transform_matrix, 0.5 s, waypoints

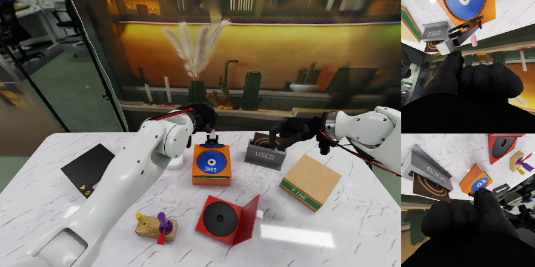R 476 -268 233, -38 80 -47, -91 -23 34, 0, tips 14 -142 183, 12 -160 185, 10 -130 121, 20 -128 110, 29 -125 98. L 539 -78 262, 0 -57 -82, 100 -1 0, 0, tips -21 154 175, -28 168 177, -16 137 116, -2 136 108, 9 134 100. Camera 74 -30 702, 71 1 -71, -1 -100 -2
right matrix: -0.166 -0.909 -0.381 0.476 -0.557 -0.233 0.797 -0.268 -0.814 0.345 -0.468 0.233; gripper: 0.000; thumb: 0.014 -0.142 0.183; index: 0.012 -0.160 0.185; middle: 0.010 -0.130 0.121; ring: 0.020 -0.128 0.110; little: 0.029 -0.125 0.098
left matrix: 0.005 1.000 -0.003 0.539 0.824 -0.006 -0.567 -0.078 -0.567 0.000 -0.824 0.262; gripper: 0.000; thumb: -0.021 0.154 0.175; index: -0.028 0.168 0.177; middle: -0.016 0.137 0.116; ring: -0.002 0.136 0.108; little: 0.009 0.134 0.100

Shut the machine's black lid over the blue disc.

right matrix: -0.166 -0.909 -0.381 0.475 -0.557 -0.233 0.797 -0.268 -0.814 0.344 -0.468 0.233
left matrix: 0.016 1.000 -0.002 0.489 0.936 -0.015 -0.351 -0.077 -0.351 0.004 -0.936 0.225; thumb: -0.022 0.155 0.175; index: -0.028 0.169 0.177
